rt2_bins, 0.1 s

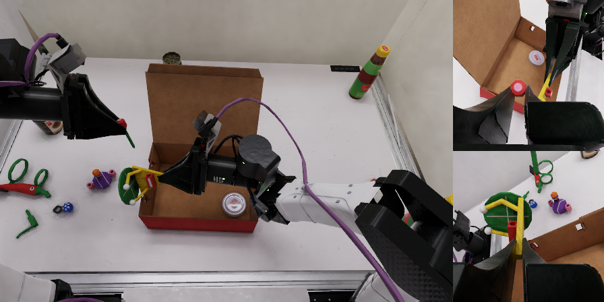R 251 108 173, 17 99 0, 85 -15 -50, 7. L 319 189 254, 16 -95 -28, -88 -26 39, 16. Camera -1 5 702, 51 -4 -86, -2 -100 4

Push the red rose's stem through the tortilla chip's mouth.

0 128 128 128 128 128 128 255 124 125 126 127 132 125 255
